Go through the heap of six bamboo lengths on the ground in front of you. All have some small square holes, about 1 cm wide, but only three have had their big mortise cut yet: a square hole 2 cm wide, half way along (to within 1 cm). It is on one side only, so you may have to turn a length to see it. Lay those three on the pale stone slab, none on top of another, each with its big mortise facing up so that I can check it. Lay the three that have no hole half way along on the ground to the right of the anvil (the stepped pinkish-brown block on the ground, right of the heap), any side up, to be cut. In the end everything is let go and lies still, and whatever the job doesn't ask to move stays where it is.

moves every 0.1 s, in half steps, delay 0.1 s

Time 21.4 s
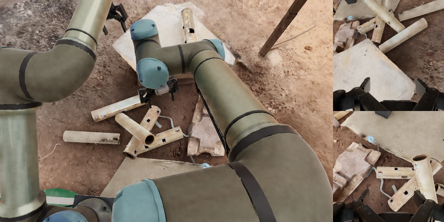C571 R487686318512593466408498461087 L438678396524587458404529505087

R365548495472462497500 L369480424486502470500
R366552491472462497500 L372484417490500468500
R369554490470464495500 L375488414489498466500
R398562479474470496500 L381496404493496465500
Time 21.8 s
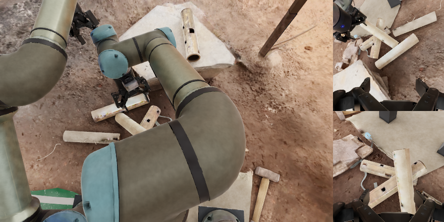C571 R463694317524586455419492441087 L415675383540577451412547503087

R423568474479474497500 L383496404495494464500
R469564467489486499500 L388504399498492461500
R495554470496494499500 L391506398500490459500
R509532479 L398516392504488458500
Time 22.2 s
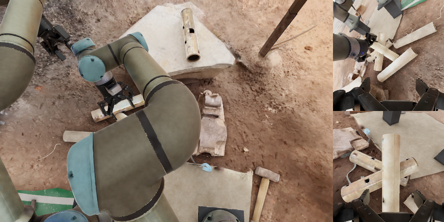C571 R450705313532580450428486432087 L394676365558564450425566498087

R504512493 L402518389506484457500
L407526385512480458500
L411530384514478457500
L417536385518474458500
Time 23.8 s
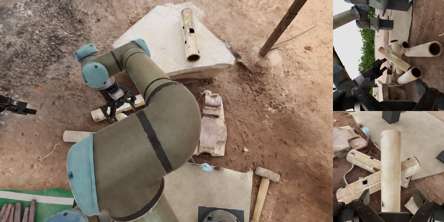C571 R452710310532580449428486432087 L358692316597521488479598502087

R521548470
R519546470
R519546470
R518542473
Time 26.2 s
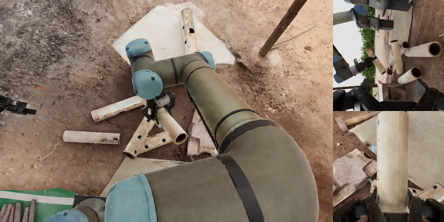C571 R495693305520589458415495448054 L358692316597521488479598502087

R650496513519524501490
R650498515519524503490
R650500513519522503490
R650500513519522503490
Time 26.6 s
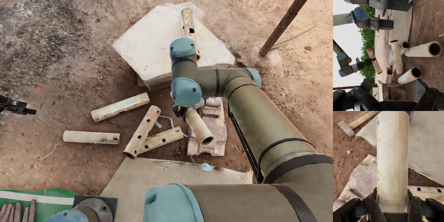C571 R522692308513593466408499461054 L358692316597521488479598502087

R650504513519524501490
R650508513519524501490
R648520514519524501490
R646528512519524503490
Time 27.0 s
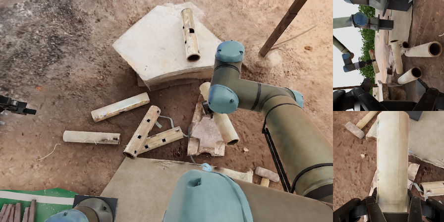C571 R549694310508597476403502475054 L358692316597521488479598502087

R635552513521526503490
R631568512522528505490
R606598510519526503490
R587614509519524503490
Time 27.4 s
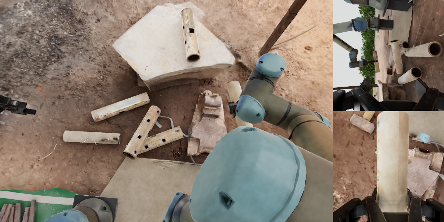C571 R574703313503599488400502492054 L358692316597521488479598502087

R559622506515520502490
R549612504513518503490
R532592502509512504490
R523580500507510502490
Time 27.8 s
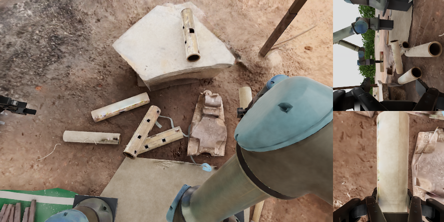C571 R586723314501600497400501504054 L358692316597521488479598502087

R513570501505506503490
R509572502
R504560501
R500550502
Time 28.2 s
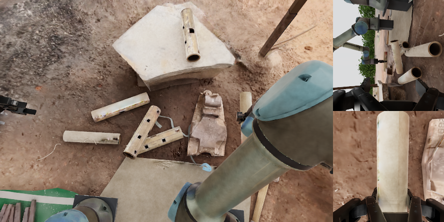C571 R589736314500600500400500508054 L358692316597521488479598502087

R498528500502500500518
R499516502502500500518
R498504500502500500518
R496504501500500500512
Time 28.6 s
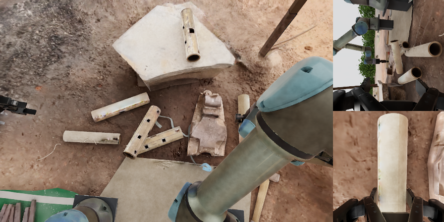C571 R589741314501600501400501508066 L358692316597521488479598502087

R498500500
hold
hold
hold
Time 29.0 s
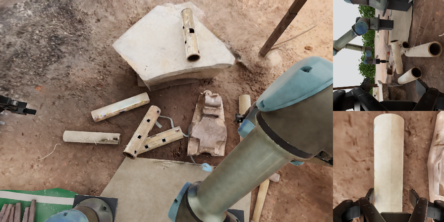C571 R589741314501600501400501508072 L358692316597521488479598502087

hold
R498464499 L536508497500504506500
R498430499 L571516494498508515500
R495382503500500500516 L619524490496514526500
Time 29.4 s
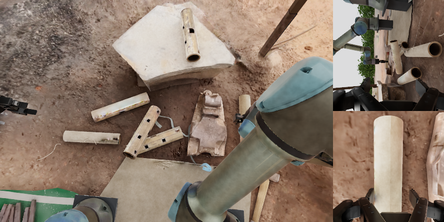C571 R589738314500600501400500508072 L361692316596523487477597502087

R491366506500500500516 L633528489495516530500
R486350510500500500514 L649530485496518532500
R485352512 L647530485496516532500
R483352515 L647530485496516532500
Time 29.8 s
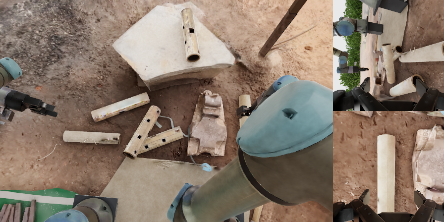C571 R587715315500600500400500508087 L385697314589540478460592503087

R481352515 L647530485496516532500
R481352515 L644530484496518532500
R477352516 L646530483496518532500
R473354517 L644530484496518532500
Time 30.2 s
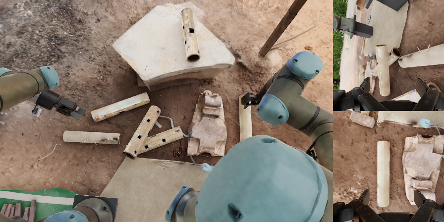C571 R583689317500600500400500508087 L411703311576556468443582506087

R470354518 L647532485494518533500
R452364523 L644534482495516530500
R435376527 L642538480495516528500
R398422528 L621544473498512523500
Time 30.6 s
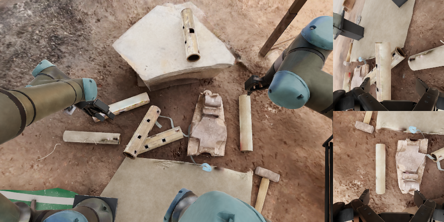C571 R577664320500600500400500508087 L437709308560568459429569511087

R374458524 L604548471497510519500
R364518510 L566550469499504511500
R371546496 L546546470
R391566484 L520530481
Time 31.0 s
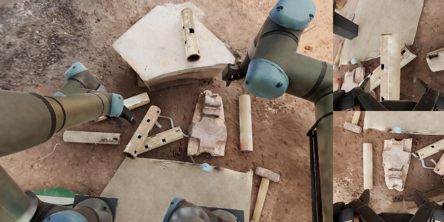C571 R555658324500600500400500508087 L454716304550574455422561514087

R404560481 L510514489
R431548480 L501504498
R444538483
R471520491
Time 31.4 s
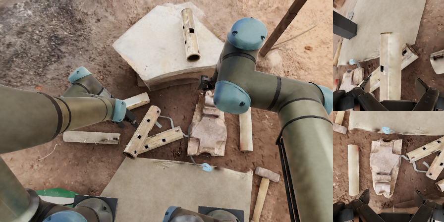C571 R539668320500600501400500508087 L455719302550574455422561514087

R487510497
hold
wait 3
L514516488
L527534477
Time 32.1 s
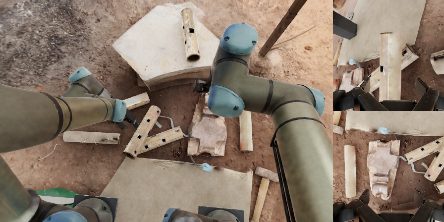C571 R536670320500600500400500508087 L456719302550574455422561514087

L534544471
L530542474
L527538477
L527540475
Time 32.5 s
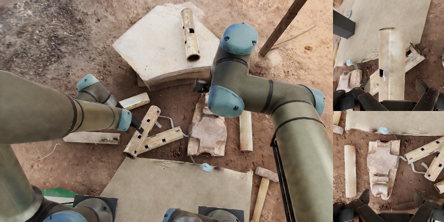C571 R536670320500600500400500508087 L461726298550574455422561514087

L523534478
L520532481
L510516489500502500460
L503504497500502500460
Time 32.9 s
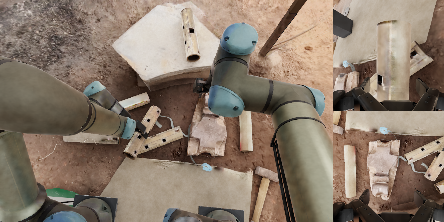C571 R536670320500600500400500508087 L465732294550574455422561514087

L498496500500502498460
L499496504500500500460
L499498502500500500460
L499500502500500500460
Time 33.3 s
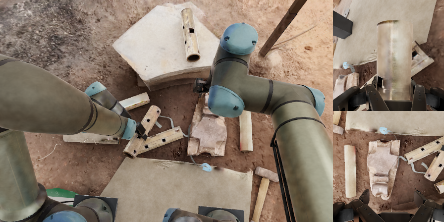C571 R536670320500600500400500508087 L465733293550573454423562514058

L500498502500500500460
L500498502500500500460
hold
hold
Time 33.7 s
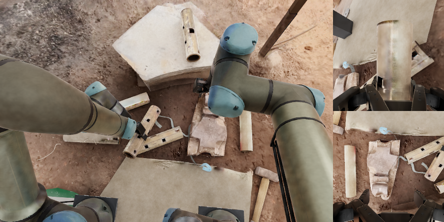C571 R536670320500600500400500508087 L465733294550573454422562514058

hold
R467496506502504516500 L500468502
R435494510506510533500 L500436502
R391490517514516554500 L498406509503500495490
R375488519518520562500 L495402514502500491490
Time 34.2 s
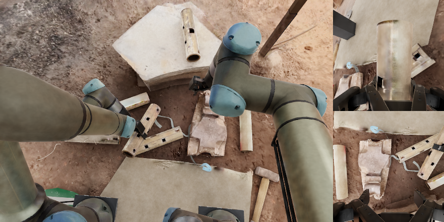C571 R529669321488599503401488511087 L465726294550573454423562514058

R361484523519520565500 L493394529504500484490
R362484525519522565500 L491386539505500480490
R364484524519520567500 L487378555508500473490
R365486522519522567500 L484374560507498469490
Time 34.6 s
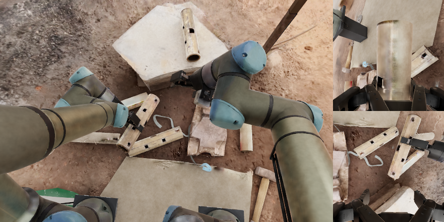C571 R505667326452586518416449519087 L464706299557569456429569516058

R368488523516518564500 L482372568508498467490
R370490523515518560500 L484374566508500467490
R390496522512514547500 L485390562509500469490
R405502518510512539500 L487402553508500473490
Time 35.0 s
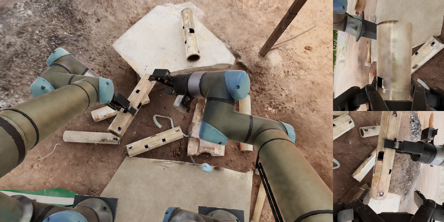C571 R482665330426559534445419520087 L461684311570559459444581519058

R424506517506508525500 L490426540505498480490
R430510516503506522500 L492438533504500484490
R437516518501502512500 L496468517502500491490
R440520524502500508500 L498486509
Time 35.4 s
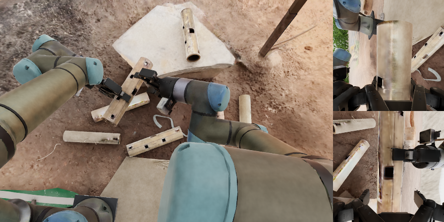C571 R468666334420544540460410519087 L459671318577551461454586522058

R450522521
R459520519
R480512509498500500460
R492504502498500500460
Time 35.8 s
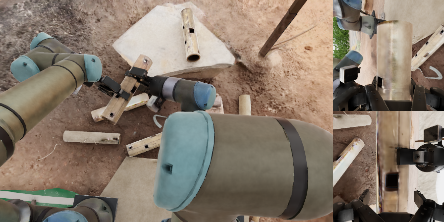C571 R460669338419542541462409519086 L459670318577550461455586522058

R503500497500500500460
R501498498500500502460
R500498498500500502460
R500498498500500502460
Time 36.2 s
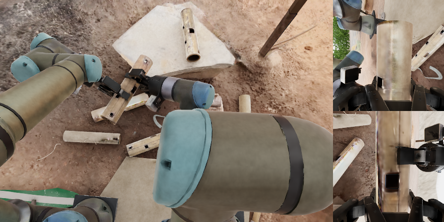C571 R460670338419542541462409519059 L459670318577550461455587522058

R500498498500500500460
hold
hold
hold
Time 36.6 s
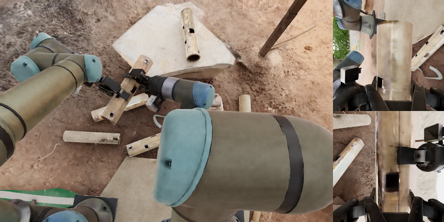C571 R460670338419542541463409519059 L459670318577550461455587522058

hold
L498500500500500500530
L496498501500500500530
R524514496499498496490 L470484514500500500530
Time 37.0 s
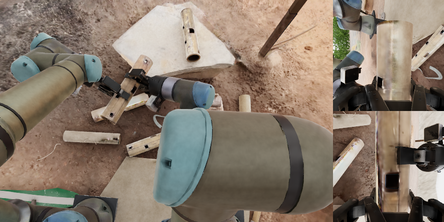C571 R460669338419542541463409519059 L459670318577550461455587522061

R550530495498496492490 L447468528500500500523
R568536532496490476490 L413484549512514514511
R564532572493484463490 L397510559523526525500
R558522615493478448490 L400552561535540539500
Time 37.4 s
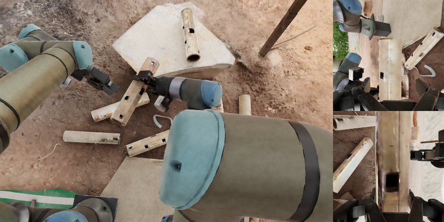C571 R468674340421550537454413519059 L449667324574555460453584527087

R554522624490476445490 L414574553536542543500
R550516632490474443490 L433592546538546544500
R551520634487474441490 L438592547538546544500
R551520634487474441490 L441592544538546544500
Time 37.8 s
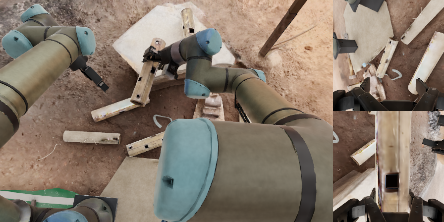C571 R478678363439576522425435515059 L433680333545580459445561558087

R551520634489474441490 L443592543538544544500
R550522632490476443490 L450582538535538539500
R550522632490476443490 L455572534529534534500
R545526621489478447490 L465554525521526526500
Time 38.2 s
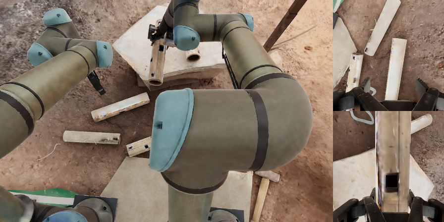C571 R487681387468594509406468505059 L424696341513595472452531582087

R540528609490480453490 L472542521516522521500
R531534583491484463490 L486522510509512510500
R526536570493486471490 L495510503503506505500
R518548545495490479490
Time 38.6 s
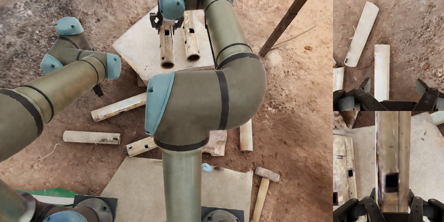C571 R494685405495600501400495494059 L419702344499598480459518590087

R512558532497494486490
R507558513498498492490
R504548507
R500532500500500500519
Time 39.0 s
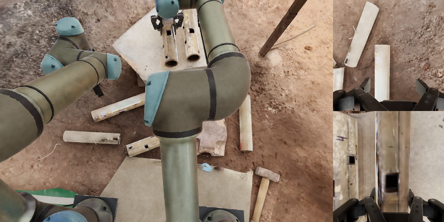C571 R496694411503600499400503491059 L419702344499598480459518590087

R500522498500500500519
R500510498500500500519
R500506500500500500512
hold
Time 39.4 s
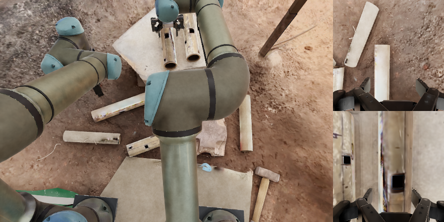C571 R496697411503600499400503490077 L419702344498598480459518590087

hold
hold
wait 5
R501462498 L514530484507500502500
R502424493 L530558465514500505500
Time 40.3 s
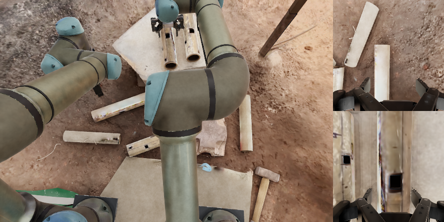C571 R496697411503600499400503490078 L419703344498598480459517590087

R522400449500504500510 L543584450520502507500
R541404409502506500510 L545582449521502509500
R560434369502508501509 L537570458518502508500
R562454364502508501500 L530558463514502507500
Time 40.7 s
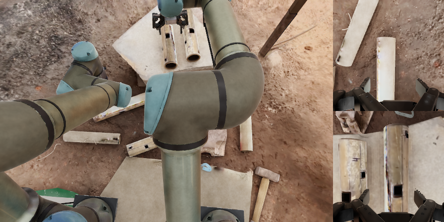C571 R500683400503600498400503493087 L426716336494599492460505591087

R567472357500508502500 L514530482507502502500
R565474358500508502500 L506514490
R565476358500508502500
R565478358502508501500
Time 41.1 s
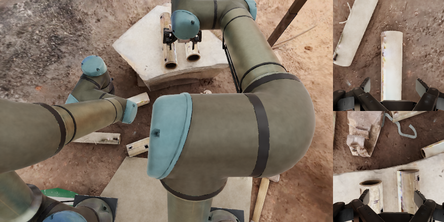C571 R512678375502600498400502497087 L429722333492600496460500592087

R565476358502508501500
R565476358502508501500
R565476358500508502500
R565478358500508502500
